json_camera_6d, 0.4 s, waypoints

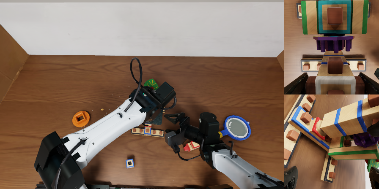R 113 130 683, -74 -21 64, -12 -89 -43, 79. L 28 94 654, 4 25 97, 99 10 -7, 54. Camera 754, -2 -49 -87
{"right": {"position": [0.113, 0.130, 0.683], "rotation": [-0.663, 0.401, -0.632, -0.125, -0.892, -0.434], "gripper": 0.079}, "left": {"position": [0.028, 0.094, 0.654], "rotation": [0.117, -0.963, 0.243, 0.992, 0.103, -0.069], "gripper": 0.054}}

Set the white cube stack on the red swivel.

{"right": {"position": [0.113, 0.130, 0.683], "rotation": [-0.663, 0.400, -0.632, -0.125, -0.892, -0.434], "gripper": 0.080}, "left": {"position": [0.028, 0.096, 0.657], "rotation": [0.117, -0.962, 0.247, 0.992, 0.102, -0.072], "gripper": 0.013}}
